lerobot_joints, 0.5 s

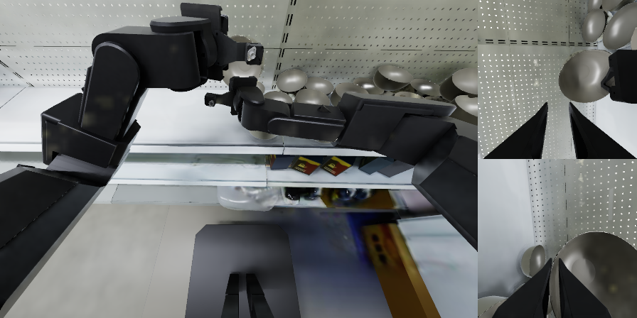R joints -62 20 87 -98 13 -5 61, 639 35 154, 94 29 -19, 22 -9 97, 10. L joints 52 -23 -37 121 -3 -49 -66, 591 56 290, 92 -32 -21, -21 4 -98, 33. Torso joints 60. Base. Camera 217 24 428, 49 0 -87, 0 -100 0
{"right_j1.pos": -62.4, "right_j2.pos": 20.1, "right_j3.pos": 86.8, "right_j4.pos": -98.4, "right_j5.pos": 13.0, "right_j6.pos": -4.8, "right_j7.pos": 61.0, "right_grip.pos": 10, "left_j1.pos": 51.6, "left_j2.pos": -23.4, "left_j3.pos": -37.2, "left_j4.pos": 121.1, "left_j5.pos": -3.4, "left_j6.pos": -49.3, "left_j7.pos": -66.0, "left_grip.pos": 33, "t1.pos": 60.0, "forward.pos": 0.0, "left.pos": 0.0, "turn_left.pos": 0.0}

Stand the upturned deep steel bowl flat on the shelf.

{"right_j1.pos": -61.0, "right_j2.pos": 20.4, "right_j3.pos": 86.7, "right_j4.pos": -98.4, "right_j5.pos": 16.2, "right_j6.pos": -4.3, "right_j7.pos": 60.7, "right_grip.pos": 0, "left_j1.pos": 51.8, "left_j2.pos": -22.0, "left_j3.pos": -39.0, "left_j4.pos": 120.3, "left_j5.pos": -5.8, "left_j6.pos": -49.4, "left_j7.pos": -64.5, "left_grip.pos": 33, "t1.pos": 60.0, "forward.pos": 0.0, "left.pos": 0.0, "turn_left.pos": 0.0}
